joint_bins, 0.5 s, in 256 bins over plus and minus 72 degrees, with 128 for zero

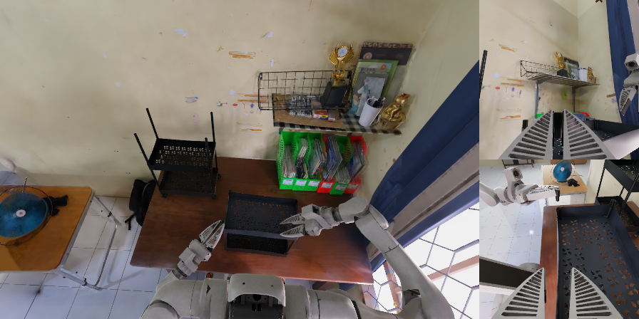R joints -90 -77 25 -130 41 -35 71, 335 -139 371, 1 71 -70, 100 -5 -3, 39. L joints 120 34 5 -107 -33 -53 -29, 334 141 367, 76 -58 29, -61 -79 1, 13. Camera -103 43 1389, 62 3 -78, 7 -100 2

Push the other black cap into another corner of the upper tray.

128 128 128 128 128 128 128 84 121 123 132 138 126 123 121 9
